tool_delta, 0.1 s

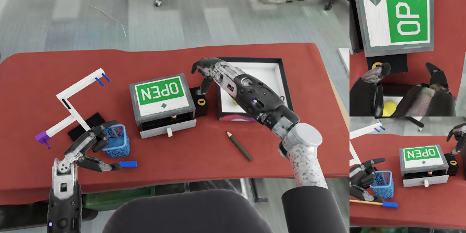R 71 647 474, -24 95 19, -17 -23 96, 66, tips 20 -4 141, 23 83 146, 4 36 88, -12 31 84, -31 31 83. L -163 593 225, 100 -5 8, -9 -45 89, 103, tips 10 -22 135, 11 109 141, 15 37 84, 30 31 80, 47 27 75. Camera 766, -1 89 46, 100 1 0

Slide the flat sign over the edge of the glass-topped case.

R545478506515508506506i500500500
